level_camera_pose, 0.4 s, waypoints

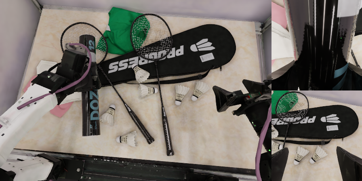R 279 489 144, -21 27 94, 98 2 21, 87. L -186 676 209, 9 89 45, 99 -14 9, 62. Camera 776, -1 97 26, 100 1 0
R570622286479527594598502521087 L454669302509589545599486509062

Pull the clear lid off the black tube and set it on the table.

R556626281453521586588502547087 L455662304503588548590477537020
